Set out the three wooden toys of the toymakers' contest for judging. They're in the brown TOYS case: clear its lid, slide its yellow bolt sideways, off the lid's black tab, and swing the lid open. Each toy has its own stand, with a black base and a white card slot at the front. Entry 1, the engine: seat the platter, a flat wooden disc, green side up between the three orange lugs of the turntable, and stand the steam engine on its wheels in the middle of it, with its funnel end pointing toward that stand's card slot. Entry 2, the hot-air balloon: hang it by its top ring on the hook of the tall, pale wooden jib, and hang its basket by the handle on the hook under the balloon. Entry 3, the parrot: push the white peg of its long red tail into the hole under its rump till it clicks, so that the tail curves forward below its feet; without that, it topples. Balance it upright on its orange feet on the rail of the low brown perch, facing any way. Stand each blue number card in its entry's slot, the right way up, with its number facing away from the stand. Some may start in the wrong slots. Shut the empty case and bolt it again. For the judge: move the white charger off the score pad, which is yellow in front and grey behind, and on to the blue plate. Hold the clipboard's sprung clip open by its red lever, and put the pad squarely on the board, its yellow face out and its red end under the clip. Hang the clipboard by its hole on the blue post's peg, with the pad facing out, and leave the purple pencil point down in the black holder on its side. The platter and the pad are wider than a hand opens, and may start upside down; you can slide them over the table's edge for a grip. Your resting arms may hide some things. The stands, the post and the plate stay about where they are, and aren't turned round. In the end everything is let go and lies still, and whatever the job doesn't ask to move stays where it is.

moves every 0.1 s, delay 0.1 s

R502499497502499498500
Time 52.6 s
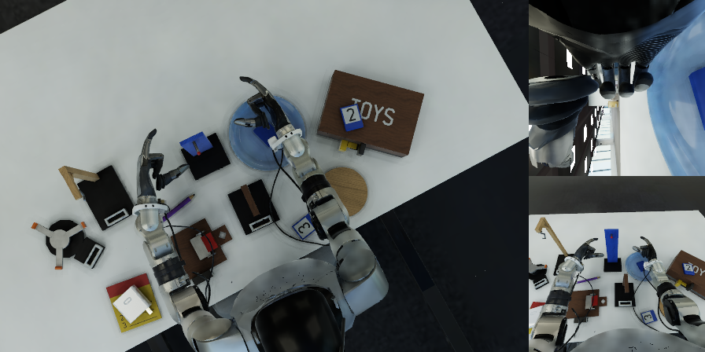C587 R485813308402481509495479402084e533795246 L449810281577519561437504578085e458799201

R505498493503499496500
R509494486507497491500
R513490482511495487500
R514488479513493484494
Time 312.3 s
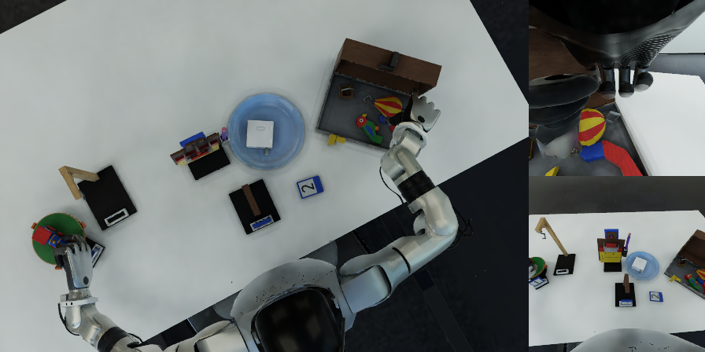C587 R574817306474595520432497426071e579772244 L389815231425550544539480590024e440781177

hold
hold
hold
R499503501 L501501500500500499514
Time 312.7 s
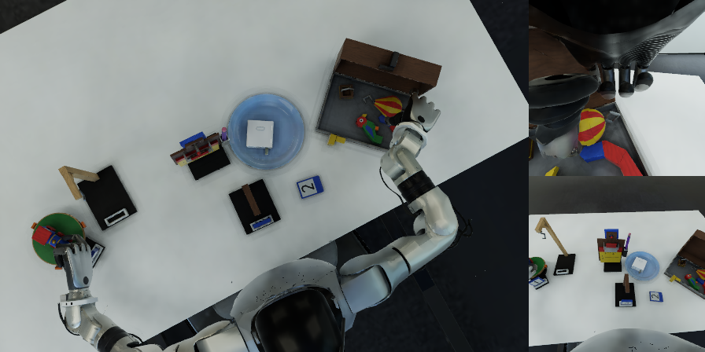C587 R574817306474595520432497426071e579772244 L389815231425550544539480590024e440781177

R498506502 L501501500500500499510
R497513503 L501501500500500499517
R495519504501500499500 L501501500500500499511
R495520504 L500501499499500499508
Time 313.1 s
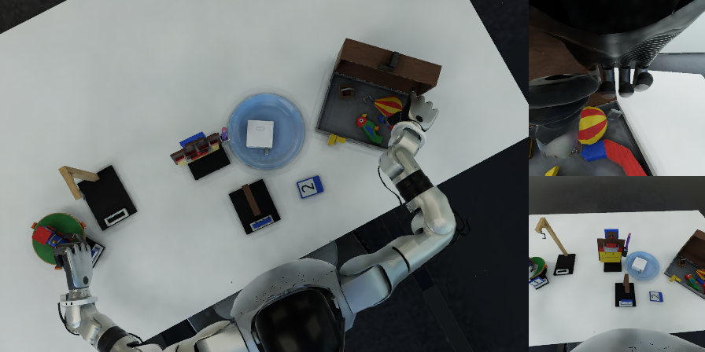C587 R573819307474594520432497426071e578774245 L389815231425549545539479589032e440781177

R496517503 L500502498
R498512502500499499493 L503500497
R498509501500499500493 L506497496
R498505501500500500494 L512489493
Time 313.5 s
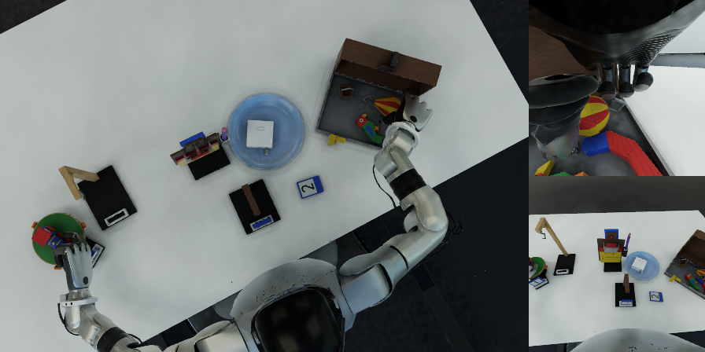C587 R572824308475594521433499426069e576777245 L389815231426550544539480590036e440780176

R498503501 L516480492
R499502500 L514473497504501502500
R499503500 L511473501506501503500
R499503499499500500460 L505480503505500503500
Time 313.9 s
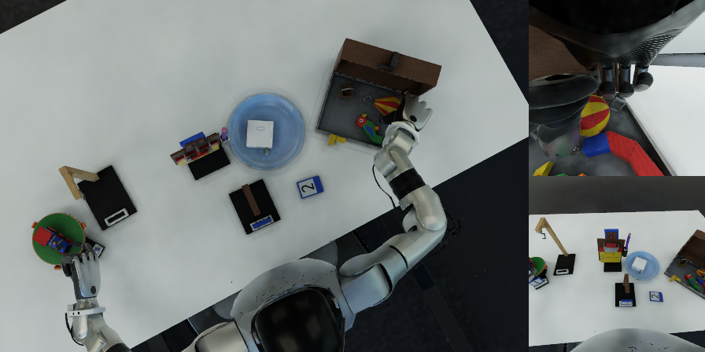C587 R572825308474594522433499426065e575777246 L395812226427553542539482590036e442775168

R499502500500500500460 L500486503504500503500
R499501500500499500460 L498490504503500502500
R499500500500499500460 L497493502
R499500500500500500460 L497494501
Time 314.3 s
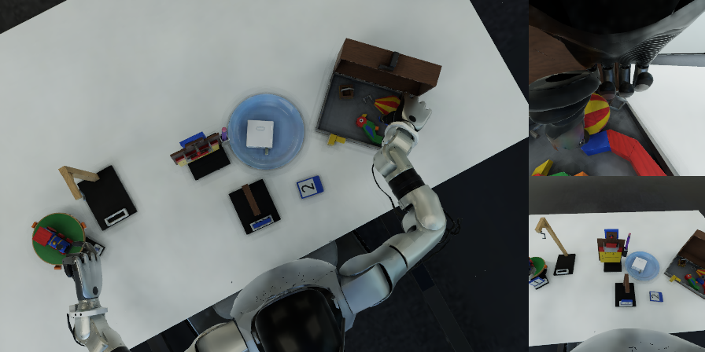C587 R572825308475594522433499426049e575778246 L396809226426552543539480590036e442774166

R499499499 L498494501
R500496500 L498495501
R499489500 L499496501
R500483500 L500498501
